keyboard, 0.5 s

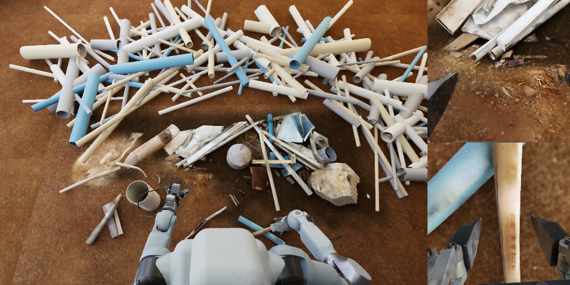R 410 1536 93, -13 99 -5, -34 1 94, 54. L -186 1346 335, 12 60 79, 99 1 -16, 101. Camera 1567, 1 91 41, 100 -1 0

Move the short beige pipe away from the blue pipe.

R> d1 x54
